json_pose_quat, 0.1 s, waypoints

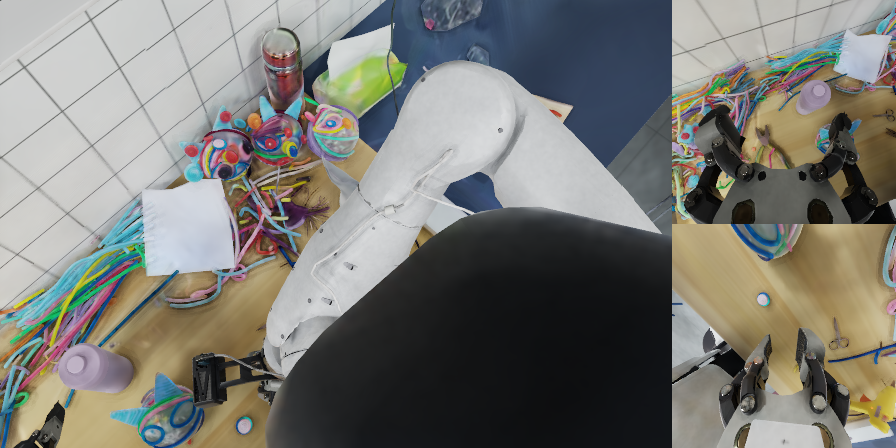R 294 63 113, 12 37 -92, 83 -54 -11, 35. L 456 343 236, 77 -23 -59, -28 -96 1, 120. Camera 164 27 1016, 26 -24 -94, -68 -74 0
{"right": {"position": [0.294, 0.063, 0.113], "rotation": [0.140, -0.867, -0.456, -0.142], "gripper": 0.035}, "left": {"position": [0.456, 0.343, 0.236], "rotation": [0.067, 0.884, -0.126, 0.445], "gripper": 0.120}}

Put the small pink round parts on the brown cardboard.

{"right": {"position": [0.278, 0.108, 0.072], "rotation": [0.142, -0.865, -0.460, -0.139]}}
